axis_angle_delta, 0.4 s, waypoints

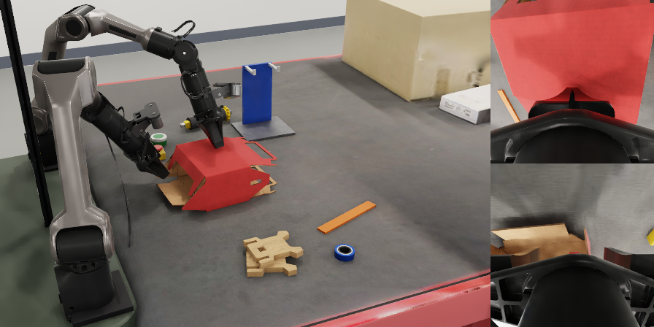R 224 34 64, 58 -1 -82, 5 100 2, 85. L 363 2 108, 17 -42 -89, 4 91 -42, 0. Camera -63 -1136 692, 35 81 -47, 92 -40 0

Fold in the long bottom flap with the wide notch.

right position: 3.5 0.5 1.9; rotation: -0.60 0.27 -0.75 0.7; gripper: 8.6
left position: -0.3 0.7 -1.1; rotation: 0.73 0.68 0.03 2.0
